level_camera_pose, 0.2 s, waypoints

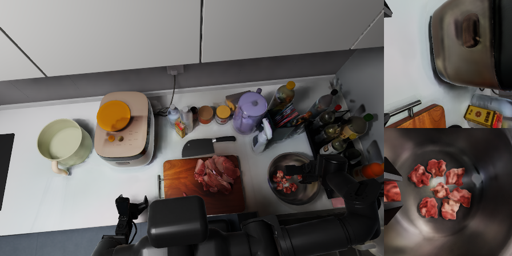R 518 1246 245, 0 100 -1, 0 1 100, 27. L -292 1231 162, 3 57 82, 100 1 -5, 107. Camera 1342, -1 93 38, 100 1 0
R630811311500600499500501600027 L427808291503557582600501495107

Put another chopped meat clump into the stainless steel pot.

R632819311500600499502501600024
